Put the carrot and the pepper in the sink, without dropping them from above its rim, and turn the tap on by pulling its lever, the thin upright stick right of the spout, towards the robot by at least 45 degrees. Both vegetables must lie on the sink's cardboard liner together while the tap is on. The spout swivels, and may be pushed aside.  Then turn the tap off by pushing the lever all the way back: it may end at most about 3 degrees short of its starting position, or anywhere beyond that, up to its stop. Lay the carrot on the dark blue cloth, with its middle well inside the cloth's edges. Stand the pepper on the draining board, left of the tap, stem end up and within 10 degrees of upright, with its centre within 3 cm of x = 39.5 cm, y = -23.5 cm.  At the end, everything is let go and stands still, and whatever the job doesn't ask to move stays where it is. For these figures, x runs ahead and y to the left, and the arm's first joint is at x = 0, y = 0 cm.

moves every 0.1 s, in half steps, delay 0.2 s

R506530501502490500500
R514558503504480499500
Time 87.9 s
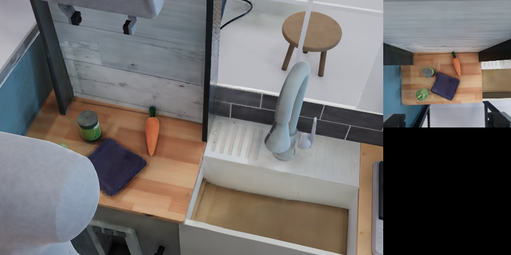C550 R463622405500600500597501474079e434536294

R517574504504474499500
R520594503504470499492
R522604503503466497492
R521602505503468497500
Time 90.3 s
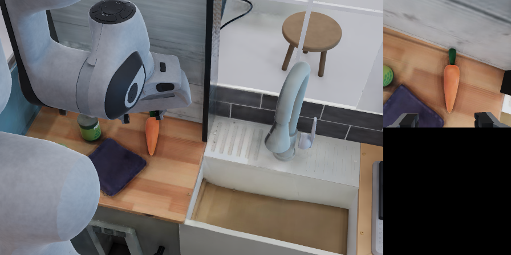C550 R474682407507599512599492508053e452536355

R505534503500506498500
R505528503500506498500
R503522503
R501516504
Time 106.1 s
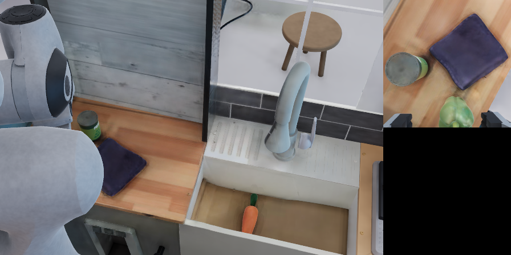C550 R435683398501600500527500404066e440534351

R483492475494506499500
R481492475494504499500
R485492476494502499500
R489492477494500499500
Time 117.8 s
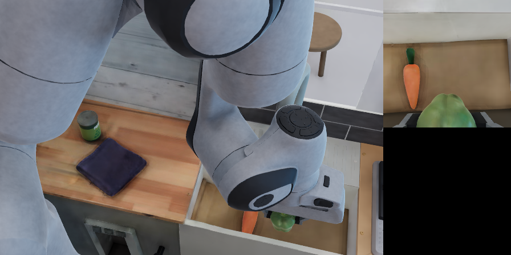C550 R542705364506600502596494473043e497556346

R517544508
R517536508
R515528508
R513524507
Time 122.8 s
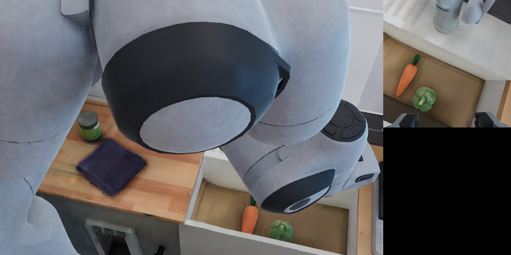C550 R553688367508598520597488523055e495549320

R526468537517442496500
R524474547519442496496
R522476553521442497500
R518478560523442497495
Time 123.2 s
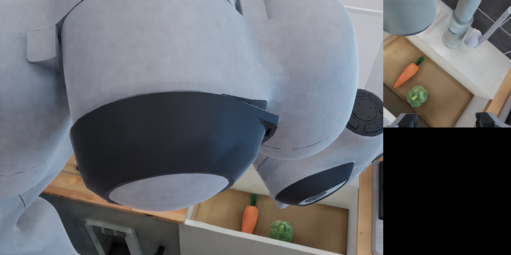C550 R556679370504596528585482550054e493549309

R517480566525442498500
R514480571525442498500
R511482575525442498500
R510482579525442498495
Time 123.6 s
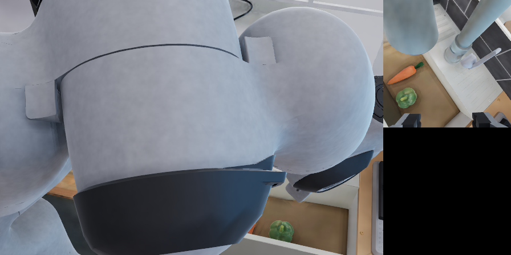C550 R558675376498594534570477567049e493552303

R508484576525446500495
R506490561520458501500
R506494553520462503500
R503496546518466502500
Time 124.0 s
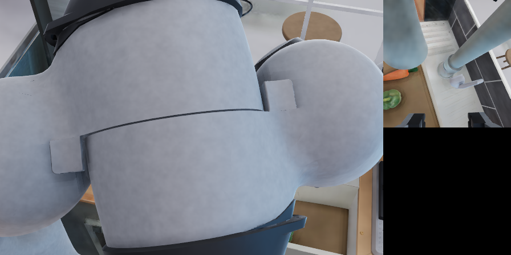C550 R559670386490591540548469582042e497557298

R502496544518470502500
R501498539516474502500
R499498537514476501500
R499502529512482503500
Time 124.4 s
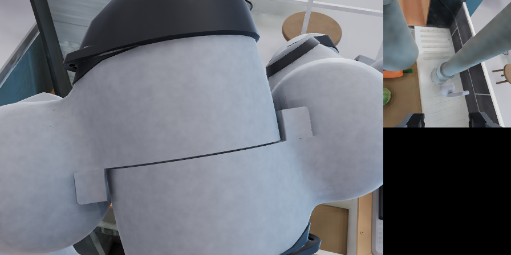C550 R559669390486590542538466586042e499561297

R499502529512482503500
R499502531512482503500
R498502533512480503500
R497504530512482503500
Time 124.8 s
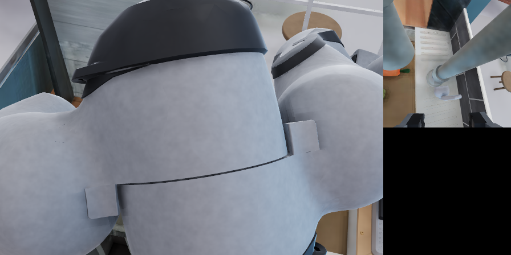C550 R560667393483589543532463587042e500563296

R498506526509486504500
R497508522507490504500
R497510520507492504500
R495510519507492504500
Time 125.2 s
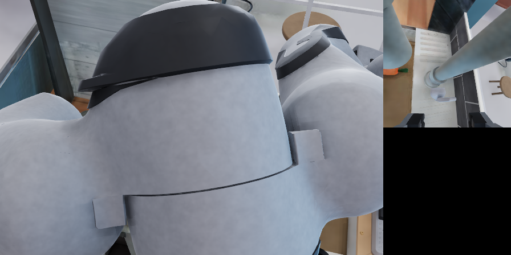C550 R560666394481588544527462588042e501564295

R495510519507492504500
R498508518505494503500
R499506514505498503500
R500504508
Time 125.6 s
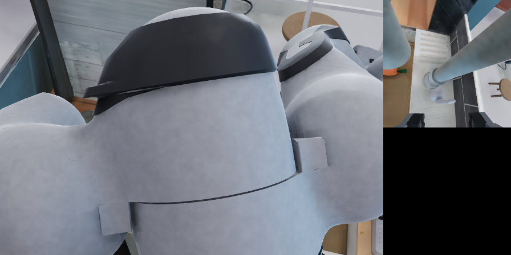C550 R559667395480587545526460588042e502565295

hold
hold
hold
hold
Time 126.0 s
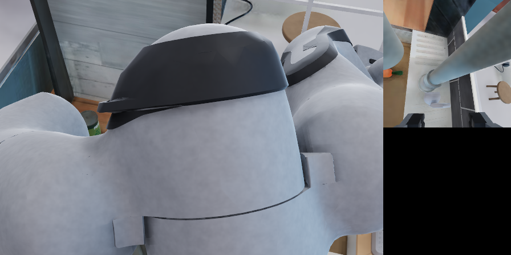C550 R559668397478585547526458587042e504568294

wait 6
R494526509
R489554520496500499500
R488562526
R488558516501500496500
R490546500505502495500
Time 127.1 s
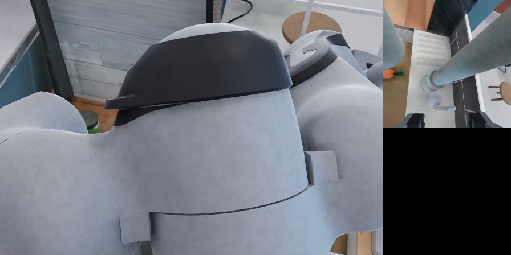C550 R558671397477586545525460588042e505569295

R491536477512504495500
R488530464515504496500
R488522466517502496500
R486522472519502496500
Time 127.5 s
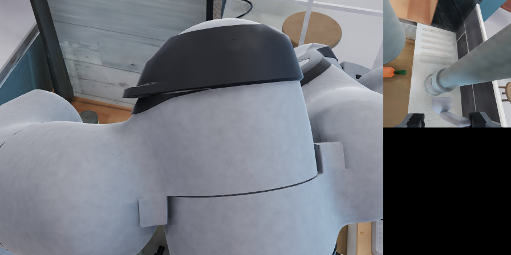C550 R557678396478587544524461589042e506570297

R486522480520502495500
R487520486520502495500
R487520493517502496500
R489516495517502496500
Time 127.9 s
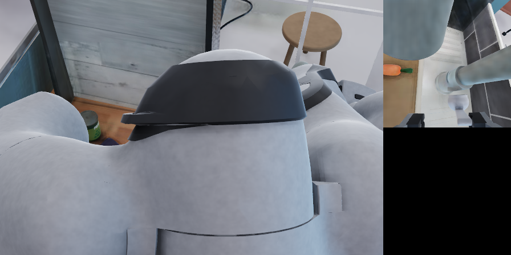C550 R556682390478585548524457587042e505572292

R492510500515504496500
R492510500515504496500
R492512500515504496500
R492514498515502496500
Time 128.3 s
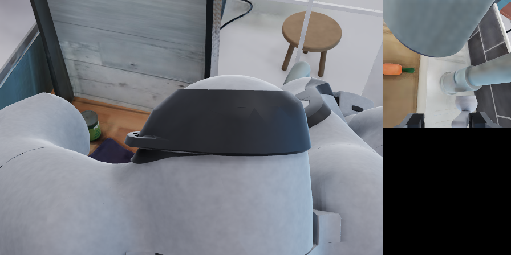C550 R555684388479584551523454586042e505575289

R494512501513502497500
R495508503513502497500
R494502507511504497500
R496500509511504497500
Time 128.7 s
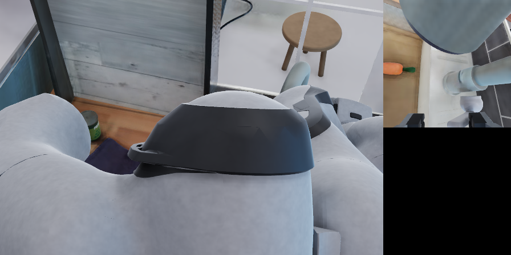C550 R554686387479583552523452585042e505577287

R496498507509504496500
R496498507509504496500
R495500505509502498500
R495498503506502499500
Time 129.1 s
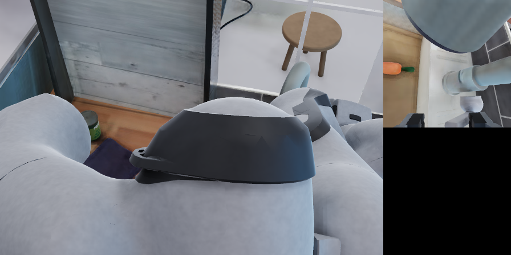C550 R554686387480582554523451584042e505578287

R497498503
R501496504
R501494504
R501496502
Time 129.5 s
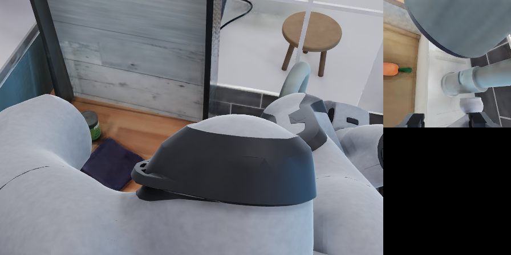C550 R554687388481580557524448582042e505580285

hold
hold
hold
hold
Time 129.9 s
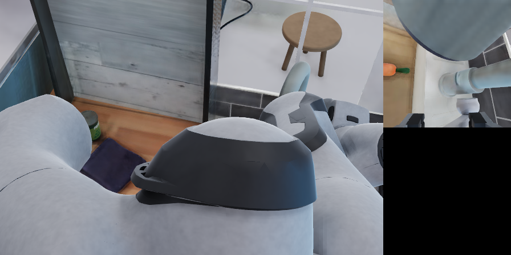C550 R554686388481580557523447582042e505580285

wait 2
R504486509496500501500
R509472523493500502500
R512460536491500502500
R516454545486500505500
R516460551480500505500
R517468558477502509500
R516480560475502508500
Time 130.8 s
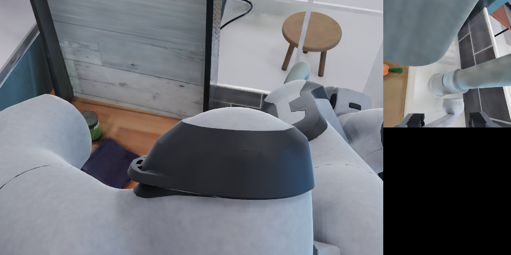C550 R555681394481581556522448582042e506578288

R517488556475502508500
R516496545478502507500
R515502532480504507500
R512502517484504506500
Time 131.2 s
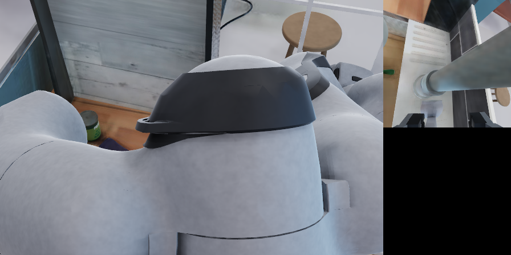C550 R557678401480584550523454586042e508575295

R508502508488504505500
R508500502491504504500
R506500501493504504500
R507470481495504503500
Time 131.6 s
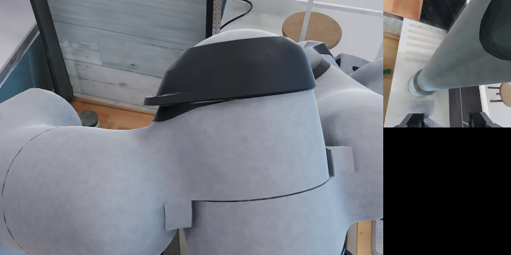C550 R558679404479586547523458588042e510574300

R507442465
R507428454
R503424447
R493446459
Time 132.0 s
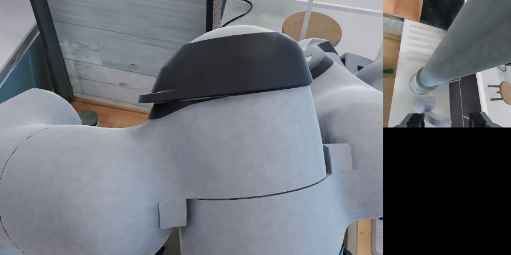C550 R560674401479586546526459588042e508571299

R485470476
R482488489
R480494499
R484494500
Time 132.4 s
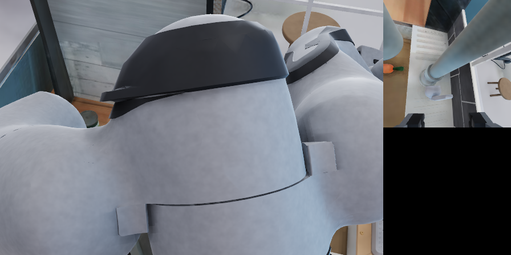C550 R561668396480587545526460588042e504567296

R486494499
R490494498
R493494496
R497496495
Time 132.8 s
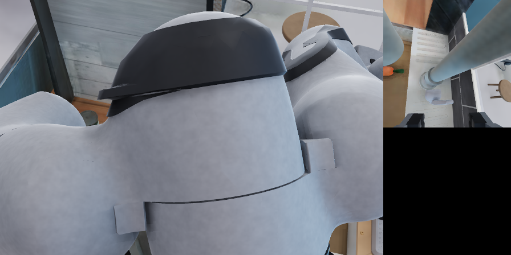C550 R560668397479587545526460588042e503566296

R499498498
hold
hold
hold
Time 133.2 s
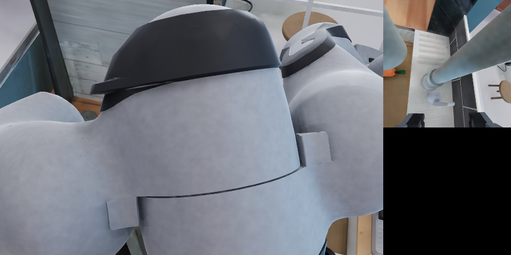C550 R559667396479587545525460588042e503565296

hold
R500510482498516501500
R501518461493532502500
R502528443487546503500
R502532433483554502500
R501532430481558502500
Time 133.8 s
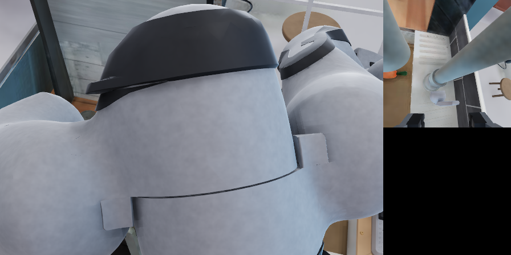C550 R559669392481587545534463586042e501564295

R501530430479560501500
R498528434480560499500
R497528436480560499500
R495530443480560499500
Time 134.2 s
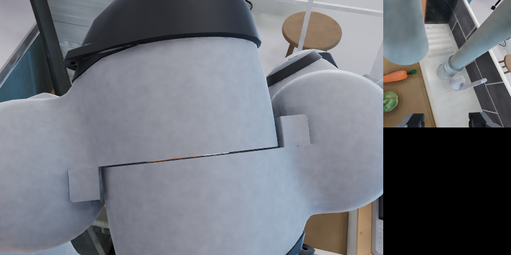C550 R559674383488590542554470579042e498560296

R494532449480560499500
R492532459480560499500
R490532465480560499500
R487532470480560499507
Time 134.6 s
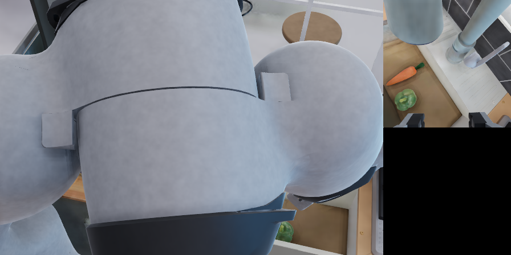C550 R558679373497593536575478563042e495554301

R484530473480560497507
R481532477482558498509
R480532483482558498506
R477534486484558498509
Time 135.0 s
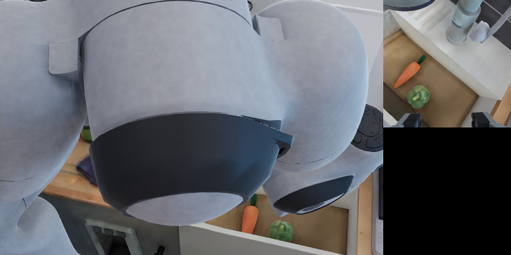C550 R554687366504597525591487538049e495551314

R475536492484558496507
R473538493484558496510
R472540495484558496507
R475542500486554497509
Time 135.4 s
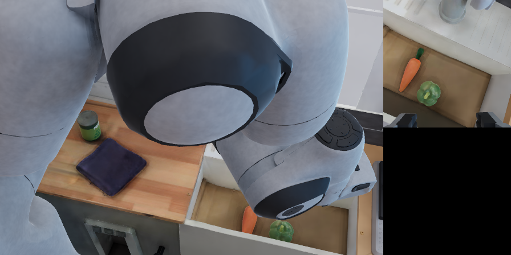C550 R550693363507599516598491516058e496550325

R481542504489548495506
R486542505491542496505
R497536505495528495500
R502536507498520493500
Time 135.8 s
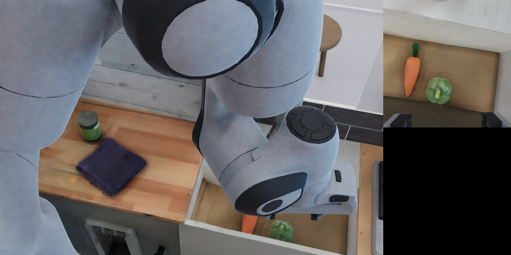C550 R545698361508600505599492491067e495551339

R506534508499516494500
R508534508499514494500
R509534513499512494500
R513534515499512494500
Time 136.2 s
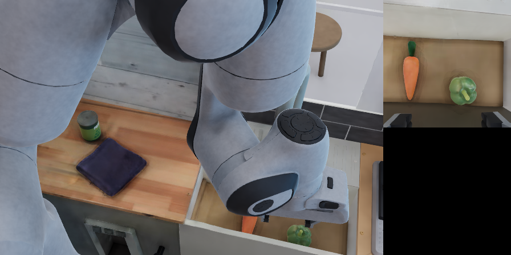C550 R543702360508600502598493480067e496553344

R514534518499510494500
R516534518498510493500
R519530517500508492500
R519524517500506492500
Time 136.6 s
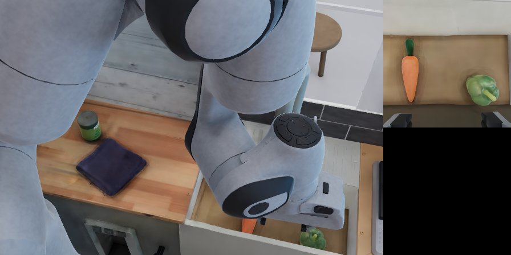C550 R542704360508600501597493476067e497555346

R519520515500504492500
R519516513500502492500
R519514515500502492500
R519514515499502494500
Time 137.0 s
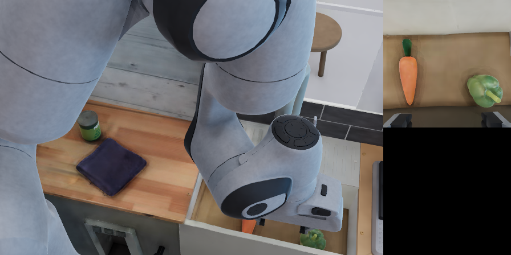C550 R542706360508600501596492474067e498557348

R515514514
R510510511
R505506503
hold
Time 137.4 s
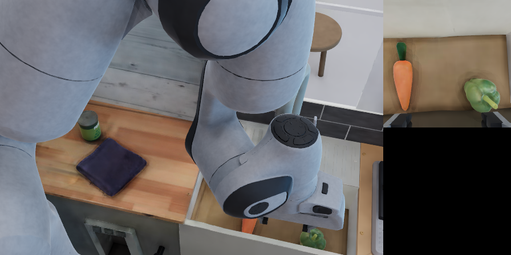C550 R544707362511599501596490473067e499558349

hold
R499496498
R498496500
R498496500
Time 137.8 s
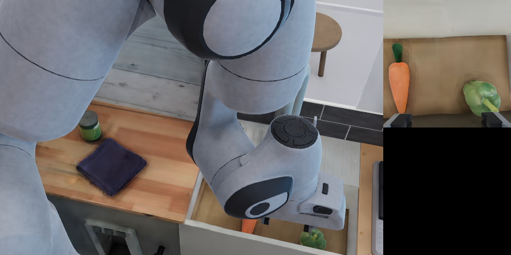C550 R544708362511599500596489473067e499559351

R498496500
R498496500
R498496500
R498496500
R498496500
R513494497495496488500
R528492495489492479500
R526494496489492479500
R523500499489492479500
R519508498488494481500
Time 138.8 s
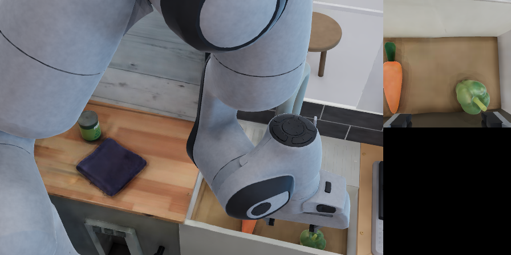C550 R547706361517599498595484475067e498559353

R521510491488496481500
R521512491490498483500
R520512493491498485500
R522514493491498485500
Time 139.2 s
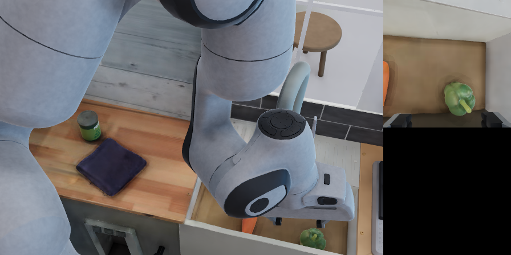C550 R550705362526597495594474480067e496561361

R527514492491498485500
R524514494491498485500
R520514495492498490500
R513514497494500492500
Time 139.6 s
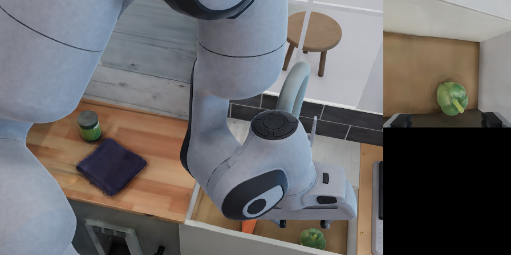C550 R552706361532595493593468482067e495564366

R511512497495500495500
R509510496
R509508496
R507508498
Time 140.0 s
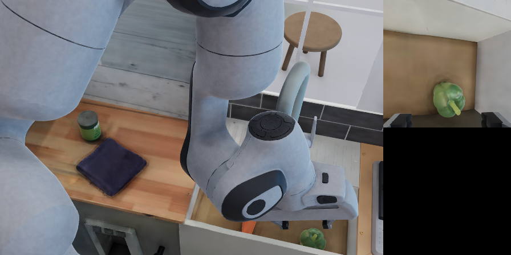C550 R554706361534594492592465483067e494566369

R504506499
R502504500
hold
hold
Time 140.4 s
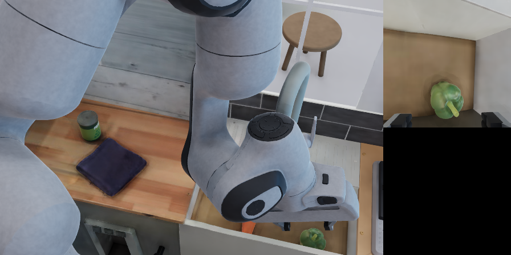C550 R554707361535593490592464483067e494567370

hold
hold
hold
hold
